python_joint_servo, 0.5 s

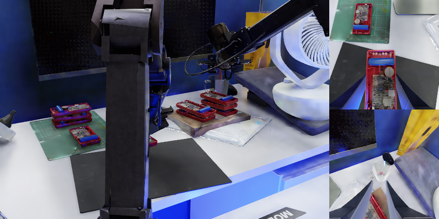R joints 12 113 80 -1 39 23, 541 -305 159, 74 -51 -44, -55 -83 3, 31. L joints -36 106 71 -27 -20 -33, 385 99 63, 53 3 -85, 5 -100 0, 60. Camera -327 438 427, 81 -48 -35, -51 -86 -1
right.servo_j([0.210, 1.975, 1.401, -0.021, 0.687, 0.401])
right.gripper.move(0.031)
left.servo_j([-0.620, 1.848, 1.231, -0.476, -0.345, -0.582])
left.gripper.move(0.060)

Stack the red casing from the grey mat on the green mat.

right.servo_j([0.182, 1.812, 1.338, -0.314, 0.307, 0.227])
right.gripper.move(0.040)
left.servo_j([-0.425, 2.240, 1.874, -0.740, -0.194, -0.362])
left.gripper.move(0.047)
